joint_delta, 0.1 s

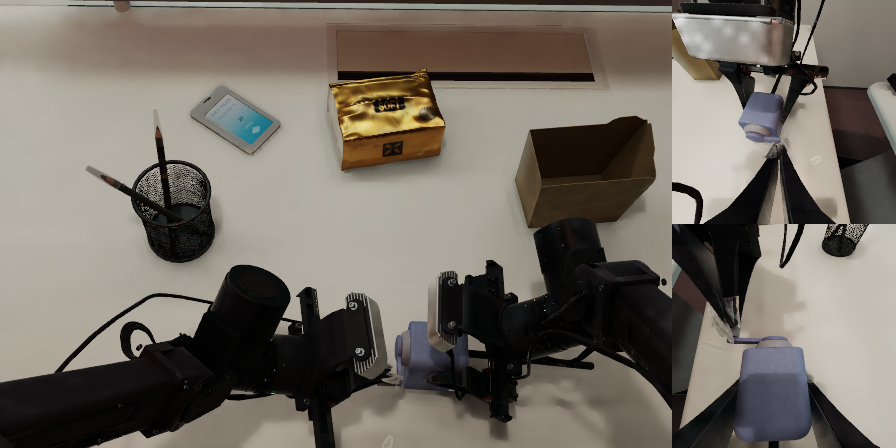R joints 10 109 68 -38 -44 -74, 342 -120 50, -1 71 -71, 100 -2 -3, 57. L joints -37 104 54 14 35 26, 303 -53 80, 14 -86 -49, -98 -17 1, 5. Camera 27 4 866, 50 0 -87, 5 -100 3

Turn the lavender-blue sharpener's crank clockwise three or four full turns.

R500500500500500500488 L492513473546493492499
